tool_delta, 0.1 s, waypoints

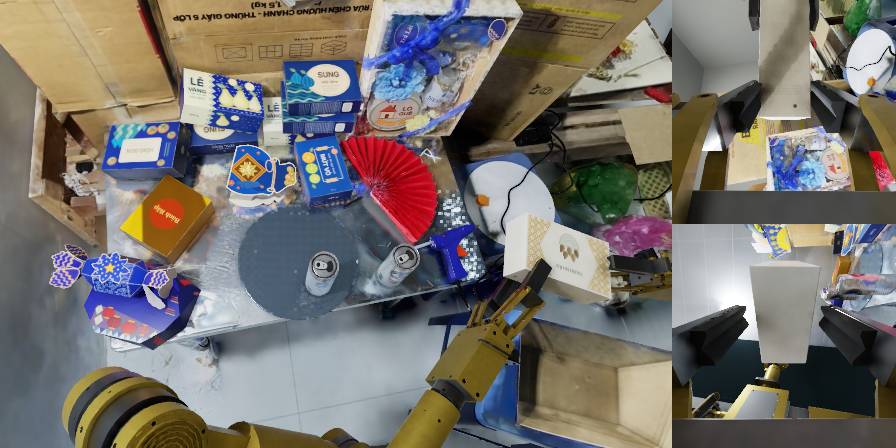R 486 607 185, -98 -17 6, -17 98 2, 73. L 366 588 169, 66 12 74, -18 98 0, 47. Camera 850, 11 92 37, 99 -12 0

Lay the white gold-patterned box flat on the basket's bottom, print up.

R501500508500499501463 L499500500500499500489
